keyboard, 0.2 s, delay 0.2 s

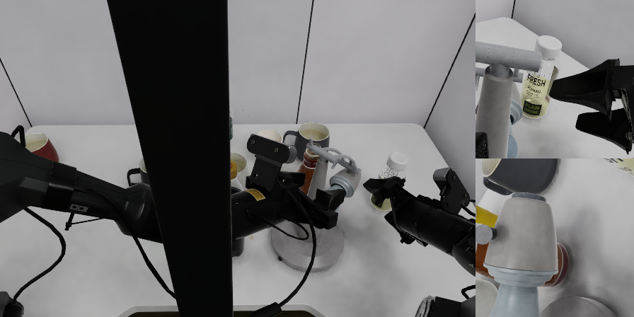R 277 522 466, -27 47 84, 58 78 -25, 81. L 126 414 397, 76 29 58, 64 -25 -72, 70. Camera 653, 0 66 75, 100 0 0

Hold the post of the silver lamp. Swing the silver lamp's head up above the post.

R> a4 f1 w1 k1 q1 j3 x1 L> a5 f15 w1 i2 q4 j2 x1
